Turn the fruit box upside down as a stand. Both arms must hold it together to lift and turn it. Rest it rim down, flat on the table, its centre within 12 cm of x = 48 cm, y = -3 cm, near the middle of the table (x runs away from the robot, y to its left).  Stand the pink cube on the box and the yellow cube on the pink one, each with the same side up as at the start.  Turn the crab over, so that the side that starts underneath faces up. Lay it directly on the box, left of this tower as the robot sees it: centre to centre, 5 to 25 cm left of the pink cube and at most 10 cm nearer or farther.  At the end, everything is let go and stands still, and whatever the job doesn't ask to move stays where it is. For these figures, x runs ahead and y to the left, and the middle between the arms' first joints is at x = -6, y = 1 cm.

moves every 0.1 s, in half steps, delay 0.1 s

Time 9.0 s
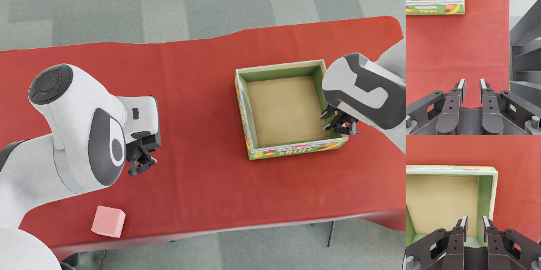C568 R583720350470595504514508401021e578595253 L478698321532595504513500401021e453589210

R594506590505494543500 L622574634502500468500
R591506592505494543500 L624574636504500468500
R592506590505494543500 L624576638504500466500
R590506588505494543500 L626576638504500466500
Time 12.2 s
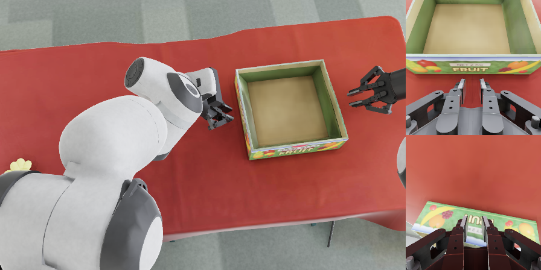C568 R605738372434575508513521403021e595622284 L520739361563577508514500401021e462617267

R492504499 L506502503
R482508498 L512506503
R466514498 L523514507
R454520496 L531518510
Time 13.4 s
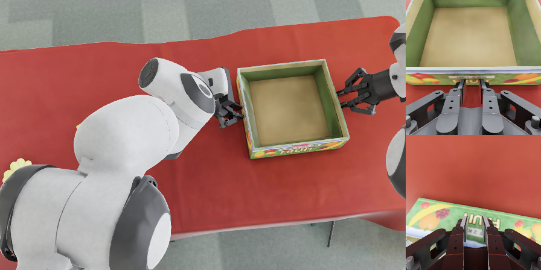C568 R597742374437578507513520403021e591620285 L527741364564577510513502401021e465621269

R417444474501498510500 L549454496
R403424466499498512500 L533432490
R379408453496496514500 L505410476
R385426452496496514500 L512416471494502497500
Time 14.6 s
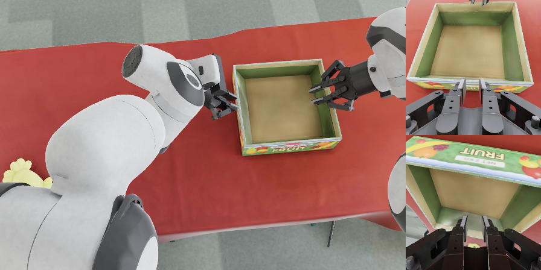C568 R574724367435576506514520403021e583606272 L522724362564576512514503401021e462611261

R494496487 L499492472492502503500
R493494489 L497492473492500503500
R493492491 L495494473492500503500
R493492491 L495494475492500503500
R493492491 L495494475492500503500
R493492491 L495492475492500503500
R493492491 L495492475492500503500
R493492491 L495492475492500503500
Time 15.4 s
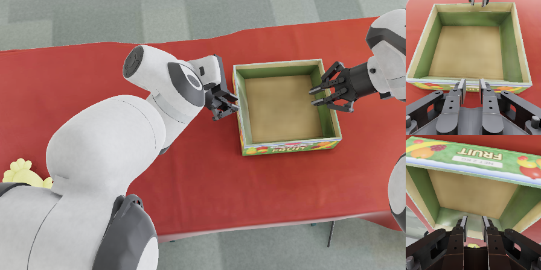C568 R574724366435576506514520403021e583606272 L522724362564576511514503401021e462611261

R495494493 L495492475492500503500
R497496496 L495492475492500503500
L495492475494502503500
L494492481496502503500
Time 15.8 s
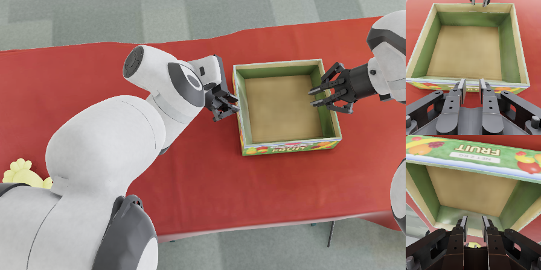C568 R574723365435575507513520403021e582605270 L523724361564576510514501401021e462611260

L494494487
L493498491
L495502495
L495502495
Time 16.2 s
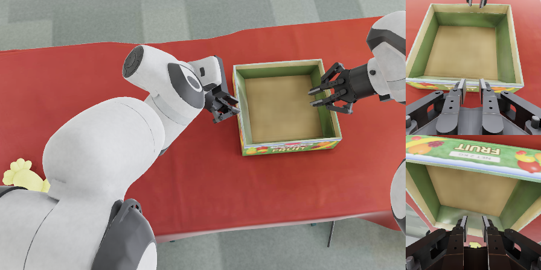C568 R573723365434575507512520403021e582605270 L522723359564576509514500401021e462609259

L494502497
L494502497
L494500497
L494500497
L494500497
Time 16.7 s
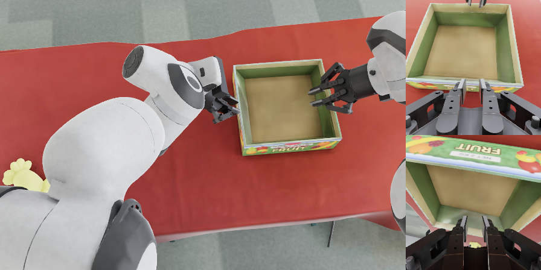C568 R573723366434575507513520403021e582605270 L522723359564576509514500401021e462609259

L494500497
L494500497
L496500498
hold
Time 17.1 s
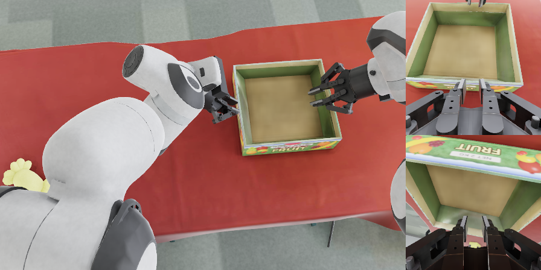C568 R573723366434575507513521403021e582605270 L522723359564576509514500401021e462609259

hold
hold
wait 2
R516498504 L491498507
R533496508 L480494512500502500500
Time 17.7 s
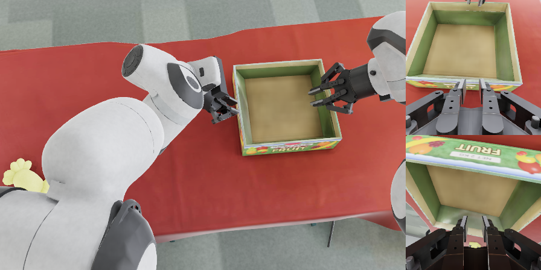C568 R574723366434575507513521403021e583605270 L522723358563577508513500401021e462609259

R580490520500502500500 L458488527500506500500
R621486529500504500500 L441482541500510500500
R649488537498504500500 L446498546500508500500
R661498538 L458518545500506498500
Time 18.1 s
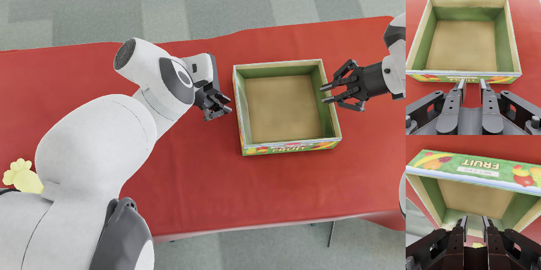C568 R586720368434574513508523403021e587606271 L514721361562578506510499400021e461609259

R625536532494498499500 L484552534
R583570526492496497500 L505580527
R534602516492494497500 L515592524
R503618510492492497500 L519594527504504497500
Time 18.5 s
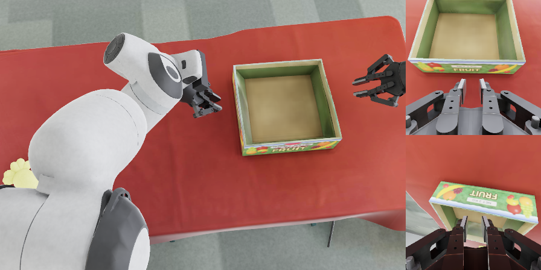C568 R603724371434574514505523403021e593611276 L511728361562579503509497400021e460612262

R491600511494494497500 L518576532507502495500
R492574515496496498500 L516556534509500495500
R498540516 L514532534509498495500
R504518517 L512516534511498493500
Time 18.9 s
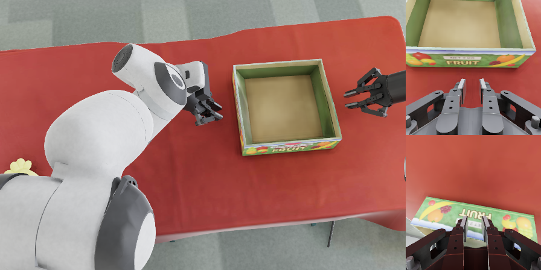C568 R601737370434574511507521402021e594617281 L512737361561579501508495400021e460617266

R506506517 L510508531511498493500
R506504515 L510506530509498493500
R504506513 L508508529509498493500
R505508511 L509508527509498493500
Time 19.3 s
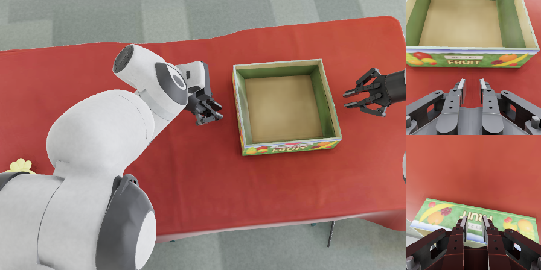C568 R601737371434574511508521403021e594618282 L512737362561579501508496400021e460617267

R503510510 L509508527509498493500
R503510506 L509508527509498493500
R501508504 L509508527509498493500
R500506502 L509508527509498493500
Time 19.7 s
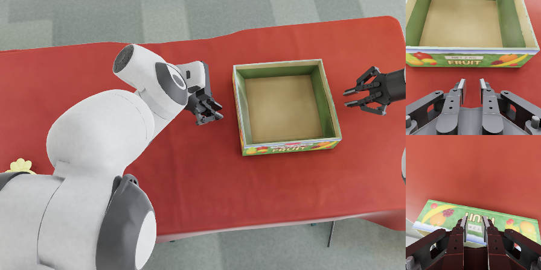C568 R602738372434575511508522403021e595618282 L512737362561579502508497400021e460618267

L509510523507498495500
L506510517505498495500
L503508510
L501502506
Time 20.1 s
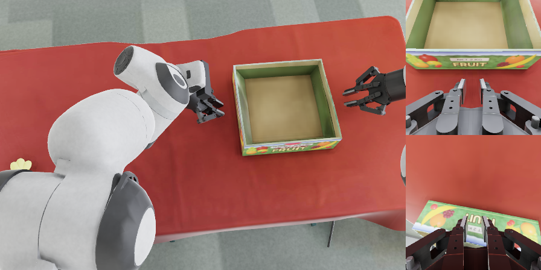C568 R601738373435575511508522403021e594619283 L513738364563578505508499400021e460619268

L501500506
L501498504
L501498504
hold
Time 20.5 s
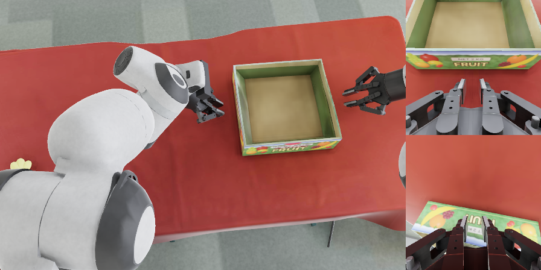C568 R602738373435575511508521403021e594619283 L513738365563577505508499400021e460619269

hold
hold
R494500499 L508504503
R486504498 L518508504
R472510497 L535514506
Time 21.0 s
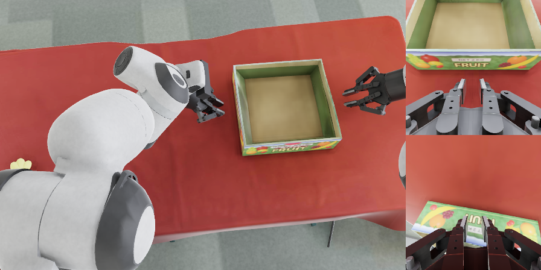C568 R601738373435575510508521403021e594619283 L514738365563577505508500400021e460620269

R461516493 L549520508
R455516492 L551518508
R457514493 L549516508
R461508493 L543510507
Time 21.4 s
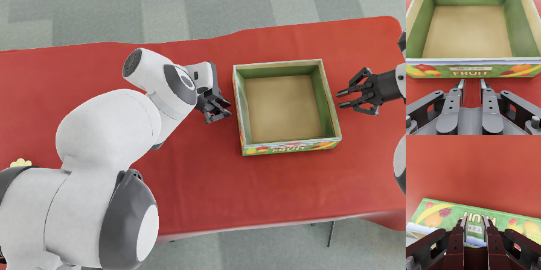C568 R597740372434575509509520402021e592619283 L519740365564576505507500400021e461622270

R465504494 L539506507
R459500493 L541502507
R453496490 L548500506
R445494487 L552500504
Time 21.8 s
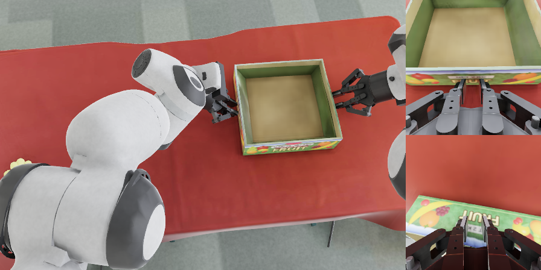C568 R593741373435575509509520402021e591619284 L523741366564577506508501400021e463623271

R433494484 L562500504
R432488481 L562496502
R430484479499498506500 L561492499
R426464477497498508500 L553472496
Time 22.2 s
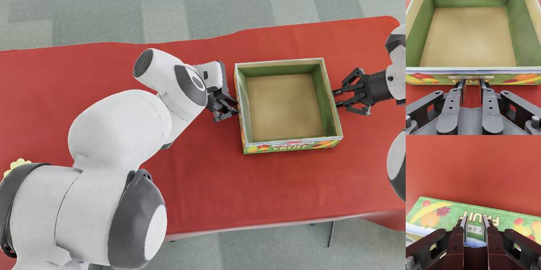C568 R594741374437577512507521402021e590618283 L524741367564577507508502400021e463623271

R423446474497498508500 L545452493
R403422466497496508500 L523428481
R385404456497494508500 L504406466
R391420452497494508500 L509414461494502499500
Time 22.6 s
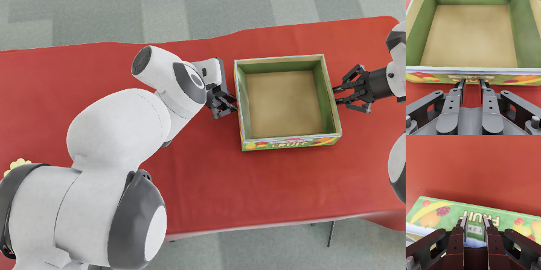C568 R591735374437577513506522403021e588615280 L521737370563577509510504401021e462621270

R382426441495492507500 L499414443490502499500
R377436434495492507500 L492416433490504497500
R389454438495490505500 L502432436488504497500
R402466446495490505500 L511444441490504497500
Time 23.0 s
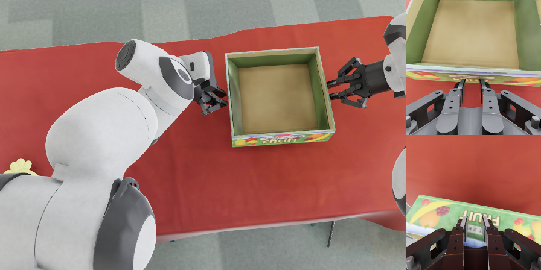C568 R583726372436576513506522403021e586609275 L513729367562577511512504401021e460615265

R419478454496492503500 L528456449490506497500
R432488459496492503500 L544466457492508497500
R440494462496492503500 L551472462492508497500
R444494465496492503500 L551474466492508497500
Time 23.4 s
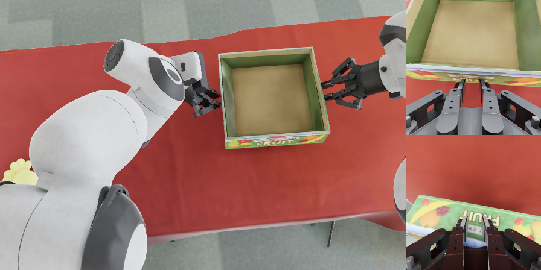C568 R581724370436575513506522403021e584606272 L511727365562578511513503401021e458612262

R444492467496492503500 L553474466492508497500
R444492467496492503500 L552474468492508497500
R444492467496492503500 L552474468492508497500
R444492467496492503500 L552474468492508497500
R444492467496492503500 L552474468492508497500
R444492467496492503500 L552474468492508497500
R443492469496492503500 L552474468492508497500
R443492469496492503500 L552474468492508497500
R438488466491492505500 L547470465487508492500
R434484464487492508500 L541466463483506490500
R420474460472490515500 L525456459472506480500
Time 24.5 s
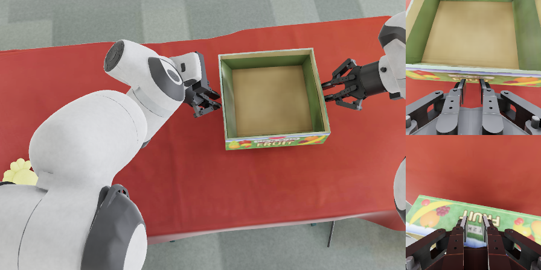C568 R581724369436576512506520402021e584606272 L511727364563577509512502401021e457612262

R406462458461488521500 L509446457461502473500
R400454461452488526500 L499438458452500468500
R399456467448490528500 L494432463448498465500
R405464470446492528500 L498436466448496465500
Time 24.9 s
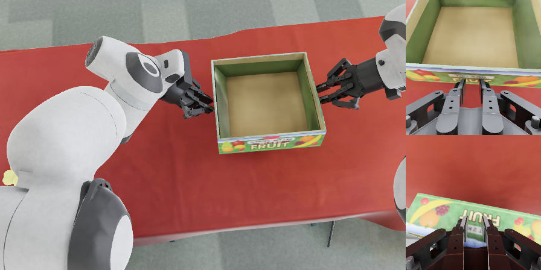C568 R575719365430571499506504400021e585607273 L505723360571570499512486402021e453612263

R411472471444494527500 L502444470446494465500
R417476474444496527500 L505454472446492465500
R419476474444496527500 L507458475444490465500
R422474476446498528500 L509460479444488465500
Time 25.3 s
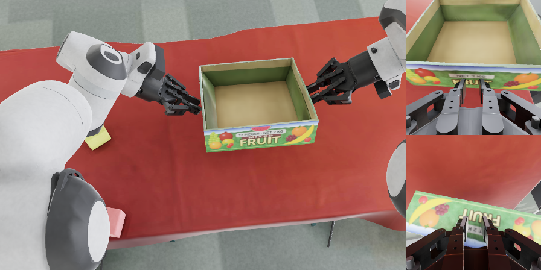C568 R566714362421558480506475403021e586612278 L497716355583554486512459409021e445614264

R422472478446502528500 L506462481444486465500
R422470480448506530500 L506462483446484467500
R422466482448508530500 L504464482446482467500
R424462481448510530500 L506462483443482469500
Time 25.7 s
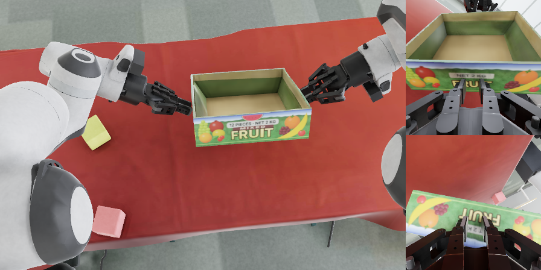C568 R561712359416545471506454412021e588617283 L492713353591539483511440421021e440618267

R426460483448512528500 L506462481443482471500
R428458483448514526500 L509464479443482473500
R428458483448514526500 L509466477443482475500
R430458481449516524500 L510470471442480477500
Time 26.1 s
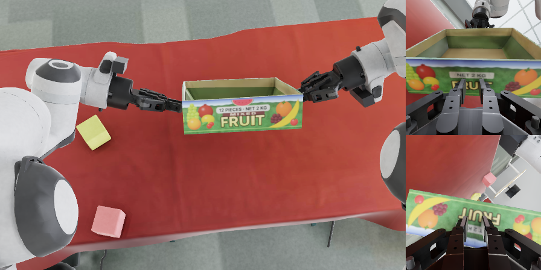C568 R555709358409527469504430429021e589621286 L486708352597520488509420441021e434620267

R432462480449518524500 L510472467442480477500
R432466478449520522500 L512476465442480479500
R432468476449522520500 L513478463442480481500
R435472474449522518500 L515480462442480483500
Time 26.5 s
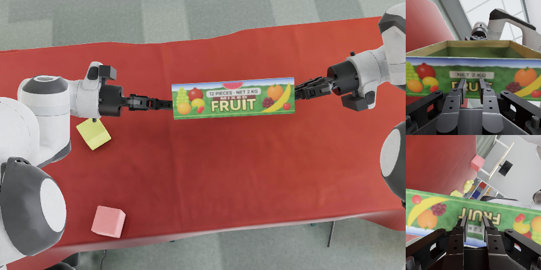C568 R550707357404513474502414449021e590623286 L482707352600507499506407463021e431620266

R435472472450524516500 L517478460441480485500
R437472472450524512500 L517478458441480487500
R437472470450526510500 L517480458441478489500
R439472470451526506500 L519482460441478491500
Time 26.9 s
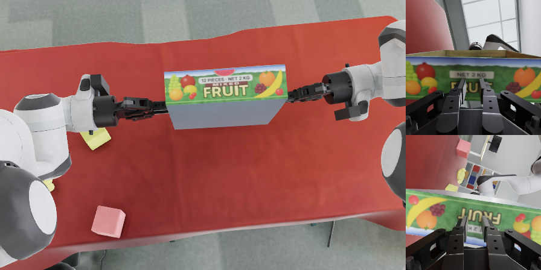C568 R547707357402503483502405469021e590622286 L480706350600500510502401484021e429618264

R441474469451526502500 L517486462440476495500
R444476467450526500500 L519488464440476497500
R444478465450528496500 L521488464440476499500
R444482467450528494500 L523490461441478501500
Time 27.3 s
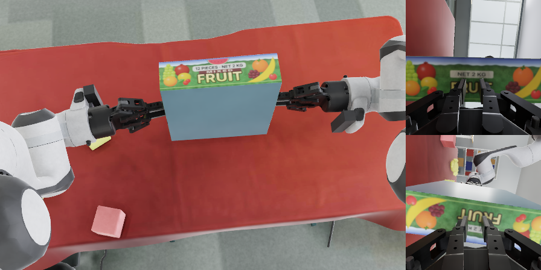C568 R545707356400500497501400494021e589617283 L477707349597500525498401510021e430613260

R442486467451528492500 L525492459441480501500
R442490465451526490500 L527496459441480503500
R444494465451526488500 L531498460441480503500
R448500465451526486500 L537502462441482505500
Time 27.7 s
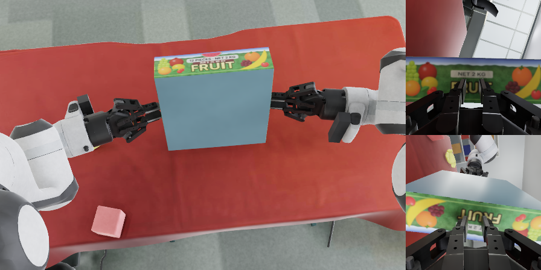C568 R542708355401506513497403522021e586610276 L474708349592510539494408538021e433607253

R450502464451526486500 L543504463441482505500
R450506464452524484500 L547508463441484507500
R450510462452522482500 L551510464443486507500
R450512462452520480500 L553512464443486507500
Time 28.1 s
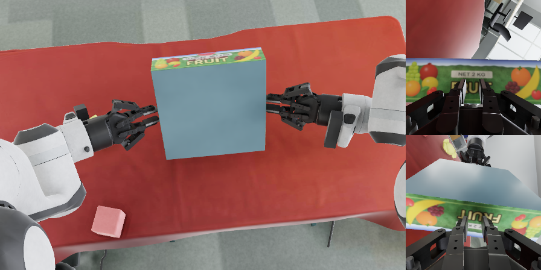C568 R541711355405519524494412547021e583604270 L472712348585526545491421561021e438602248

R450514464454520480500 L555514466443488507500
R450518464454518480500 L555516466442488509500
R448522461454518478500 L557518467442490509500
R449528459453516476500 L558520467442494511500
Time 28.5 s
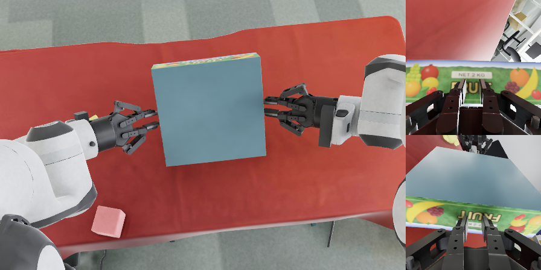C568 R541716356411536529492426567021e579600264 L472718348577544546487439579021e442599245

R447532457453514476500 L558522467442496511500
R445536455453510474500 L558524471442498511500
R445538455453506474500 L560528475442498511500
R445538455451504472500 L561532479442500513500
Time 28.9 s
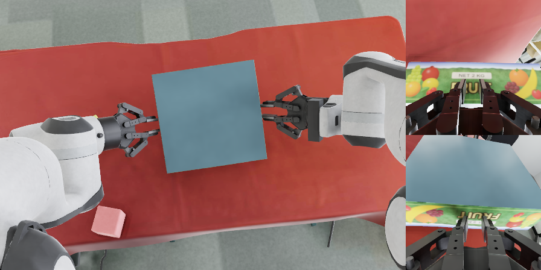C568 R541722355420552529492443582021e576599262 L472723345571559538486459590021e445599245

R444538461451502472500 L560538485442500513500
R444540465455502472500 L560544491444502511500
R441542471457500475500 L559548495444502511500
R439546472466498482500 L557550497455502507500
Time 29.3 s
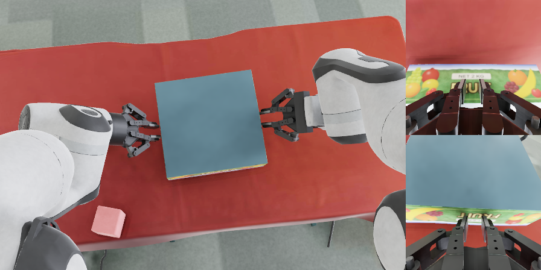C568 R541729353433572518491468594021e573599263 L472730343562575521486485598021e447601248

R440546477473496489500 L557546497465502504500
R442536477482494496500 L559532495476504499500
R444532477488492499500 L559522493482504498500
R444526479492490501500 L557514493486504496500
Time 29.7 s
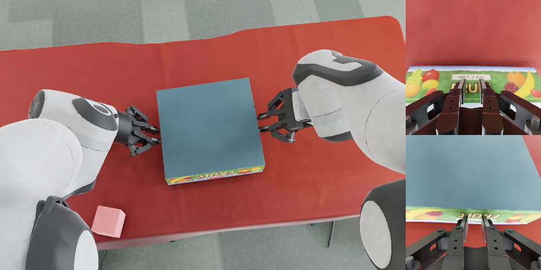C568 R541735352437577512491477597021e571601265 L471737344560579513485495599021e447604253

R442520479494490501500 L558510491488504497500
R440514478496490503500 L556512491488504497500
R440512478496490503500 L554518489488504497500
R440512478498490504500e473506505 L552524488488504497500
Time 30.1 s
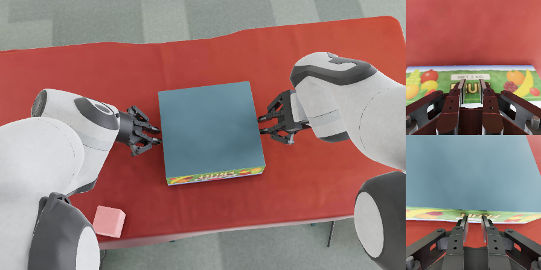C568 R541739352438578511491479597021e570603268 L472738344560579513485495599021e447605254

R440514478498490504500e473506505 L550528488488504497500
R440512478498490504500 L550530488488504497500
R440514478497492506500 L548530488488504497500
R440514478497492506500 L548530488488504497500
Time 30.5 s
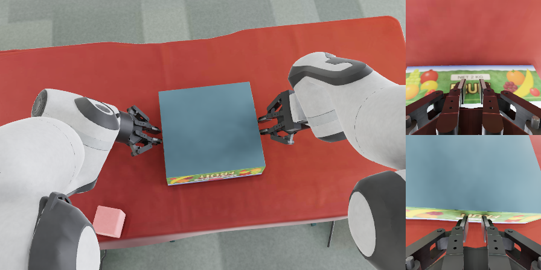C568 R541739352439579510490479597021e569603268 L472738344560579513485495599021e447605255

R440514478497492506500 L548530488488504497500
R440514478497492506500 L550526488488504497500
R440512478499492506500 L552522488490504497500e514514518
R446512479499492506500 L558520487490506497500
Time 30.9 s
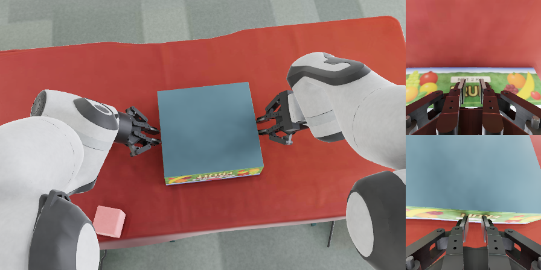C568 R540739352439578510490480597021e569603268 L471739345559579513484496599021e447605255

R446512479499492506500 L558520487490506497500
R446512479499492506500 L556520487490506497500
R446512479499492506500 L556520487490506497500
R446512479499492506500 L556520487490506497500
R446512479499492506500 L556520487490506497500
R446512479499492506500 L556520487490506497500
R446512479499492506500 L556520487490506497500
R454510482499492506500 L548518486490506497500
R462508483499492506500 L540518485490506497500
R486502486499492506500 L518510482490506497500
R507496489499490506500 L496504479490506497500
R521464491510478503500 L483472478490506497500
R535432494520468498500 L469440476490506497500
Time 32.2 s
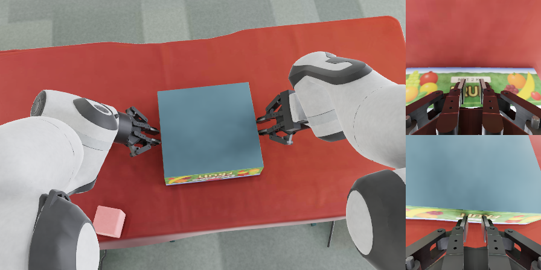C568 R540739352437577509489480597021e569603268 L471739344560579512485496599021e446605255

R533390494536454500540 L451400476494508501540
R526354489546444504540 L441368473495508505540
R501356474546444516540 L409386456500514518540
R481374461543446525540 L381416439505522529540
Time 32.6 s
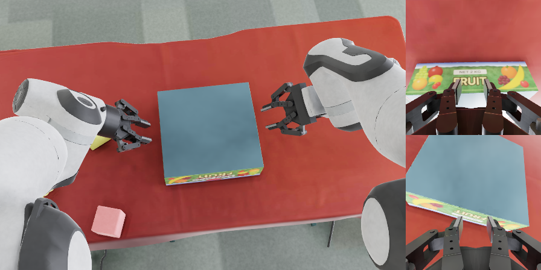C568 R543726354434575507471466589043e572600264 L464729344560579510490495599040e445602250

R458412446538452535536 L355460422505530539539
R443444439535454541523 L340492410505534543527
R433460437535460547510 L334506409505540543516
R427466441536464549500 L331512413507542545500
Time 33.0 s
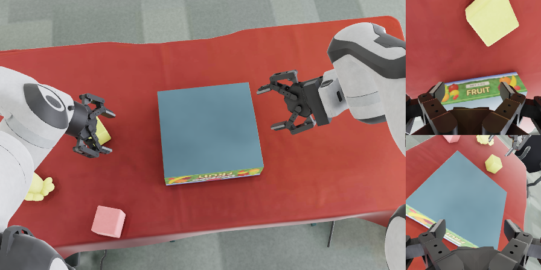C568 R535709349418557501460441570085e575596258 L439722337543590506508489599085e443597241

R424468446538468551500 L333510419506542547500
R424468448538470551500 L334506421506544547500
R424468450540474551500 L336504421503544545500
R423468452540476553500 L336502421501546544500
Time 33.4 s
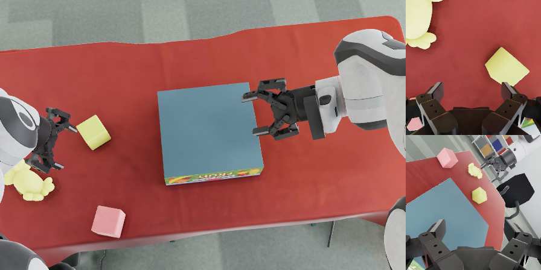C568 R525703343407536495467423554085e575597260 L416725329525597503529489595085e441596239

R425468452540480553500 L352510427499540540500
R427468453540484553500 L371518434498536536500
R440476462533490544500 L418526450497526526500
R454482468526492535500 L454532462496516516500
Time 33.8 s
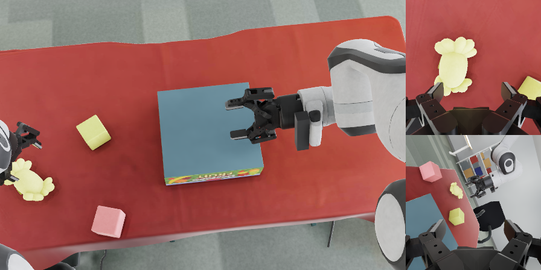C568 R513697337401511488485408536085e575600265 L393727321506600501549496587085e438596238

R474492479517496522500 L481528475497508510500
R489496489512500514500 L492520483497506506500
R499498496507502507500 L494510485497504506500
R500498496505502505500 L494504485497502506500
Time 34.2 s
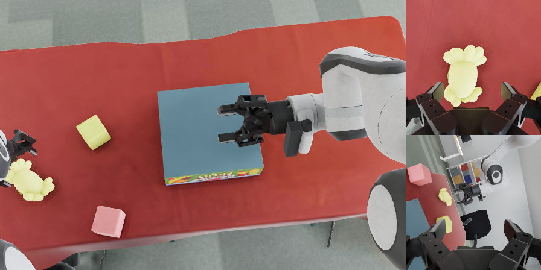C568 R509696334401501486495404529085e574602268 L390730319502600501553498585085e437597239

R499498496506502503500 L496500485
R497500496506502503500 L496500485
R497500494506502503500 L496500483
R497500494 L496500483
R497500494 L496500483
R497500494 L496500483
R497500494 L496500483
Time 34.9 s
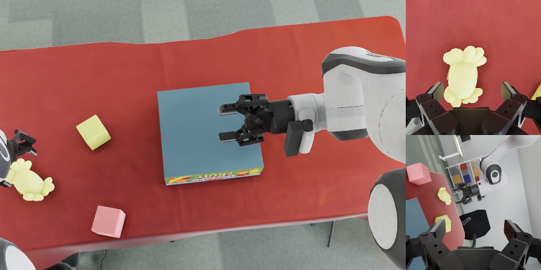C568 R509695334401500486496404528085e575602268 L389731319502600501554498584085e437597239

R497502494 L498500486
R499502494 L499498488
R499504494 L501496492
R501504494 L502494496
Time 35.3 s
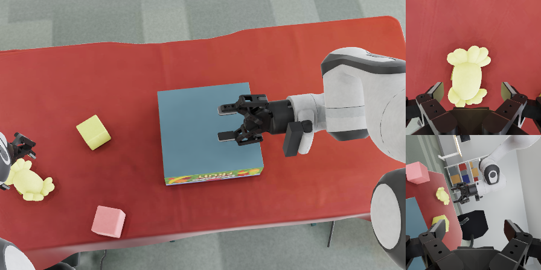C568 R509695334401499486497404526085e575602268 L388732318500600500554500584085e437597239

R499506494 L504492499
R499504494 L504492499
R499504494 L504492499
R500504496 L504492499
